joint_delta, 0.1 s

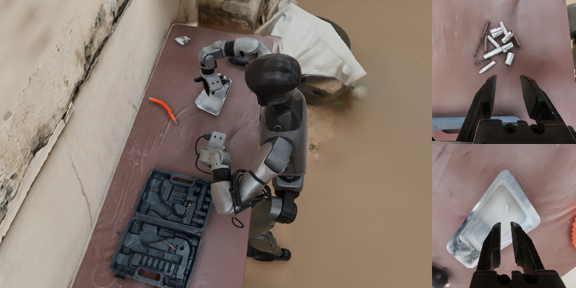R joints -74 -70 74 42 7 -45 74, 270 -268 76, -10 15 -98, 85 53 -1, 13. L joints -50 50 -50 -38 -13 65 -55, 186 28 54, -7 -50 -87, -99 12 1, 35. Camera 73 674 1119, 10 -55 -83, -98 -19 1

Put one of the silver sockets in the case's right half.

R500500500500500500500499 L463485456530516451474501
